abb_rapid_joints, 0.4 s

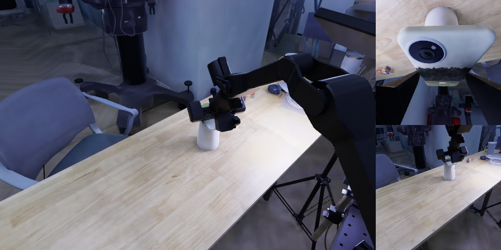R joints -25 140 104 -16 2 -177, 547 -260 144, 54 -29 -79, 48 88 0, 72. Camera 165 248 595, 54 -56 -62, -72 -70 0
MoveAbsJ [-24.8,140.4,104.0,-15.5,2.1,-177.1], vmax, fine, tool0;
g_MoveTo 71.7;

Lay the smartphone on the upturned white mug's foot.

MoveAbsJ [-24.8,140.5,104.2,-15.7,2.0,-177.1], vmax, fine, tool0;
g_MoveTo 85.6;
